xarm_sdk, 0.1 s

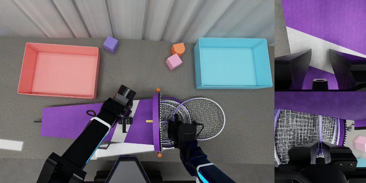R 309 -178 67, 54 19 -82, 83 8 56, 8. L 351 6 91, 0 -25 -97, -100 0 1, 31. Camera 307 -1 897, 17 -3 -98, 1 -100 3
right.set_servo_cartesian([309.0, -177.8, 66.5, 145.9, -6.4, 100.2])
right.set_gripper_position(78)
left.set_servo_cartesian([350.7, 5.8, 90.6, 179.7, -14.2, -89.7])
left.set_gripper_position(319)

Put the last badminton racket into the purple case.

right.set_servo_cartesian([308.4, -155.6, 58.6, 146.4, -5.9, 98.2])
right.set_gripper_position(0)
left.set_servo_cartesian([351.6, 4.7, 79.6, 179.9, -13.8, -90.0])
left.set_gripper_position(325)
